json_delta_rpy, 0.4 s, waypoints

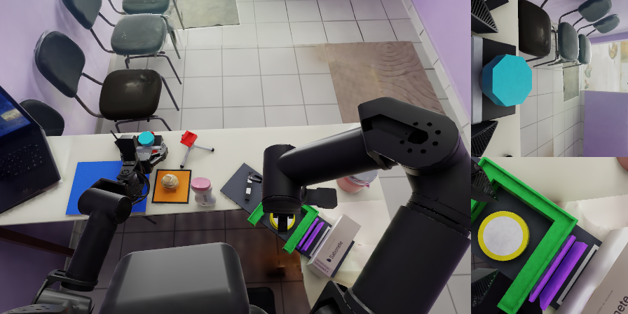R 307 -226 60, 2 -13 -99, -99 12 -3, 83. L 604 227 12, 86 -1 -51, -2 -100 0, 103. Camera 81 -72 919, 45 -2 -89, -4 -100 0

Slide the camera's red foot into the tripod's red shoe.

{"right": {"position": {"x": 0.2, "y": -0.1, "z": -0.2}, "grip": 0.80}, "left": {"position": {"x": 4.7, "y": -3.6, "z": -0.7}, "rotation": {"roll": -0.1, "pitch": -0.4, "yaw": -0.5}, "grip": 0.62}}
